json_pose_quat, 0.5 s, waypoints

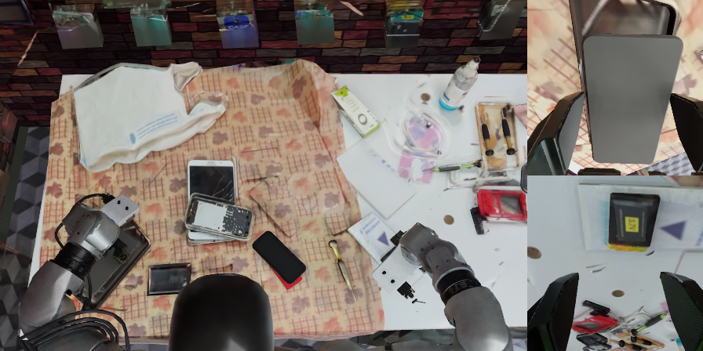R 224 -330 100, 14 -22 -97, 80 60 -2, 57. L 271 261 57, -1 -1 -100, -63 -78 1, 64. Camera -5 -28 1027, 40 -2 -92, -4 -100 0
{"right": {"position": [0.224, -0.330, 0.100], "rotation": [0.112, 0.442, 0.887, -0.070], "gripper": 0.057}, "left": {"position": [0.271, 0.261, 0.057], "rotation": [0.007, 0.943, -0.333, -0.001], "gripper": 0.064}}

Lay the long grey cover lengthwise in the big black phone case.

{"right": {"rotation": [0.112, 0.442, 0.887, -0.071]}, "left": {"position": [0.273, 0.262, 0.026], "rotation": [0.009, 0.944, -0.329, 0.005], "gripper": 0.024}}
